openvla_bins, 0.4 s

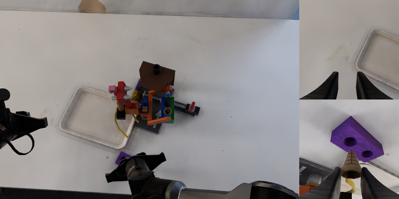R -48 179 798, -16 -6 98, -94 33 -14, 23. L -320 45 678, -7 -19 98, 99 -9 5, 22. Camera 873, -2 -43 -90

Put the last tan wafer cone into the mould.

134 89 125 133 136 151 54 128 128 128 128 128 128 59
